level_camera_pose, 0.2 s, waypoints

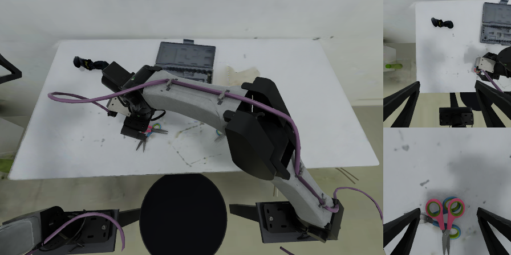R -169 508 240, -33 94 7, 22 0 98, 90. L -363 237 206, -2 88 48, 100 0 3, 90. Camera 548, 2 92 40, 100 -2 0
R458627310467594507522500598090 L409559302498588548600500503090

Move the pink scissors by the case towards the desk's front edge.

R458631309468595507522500598090
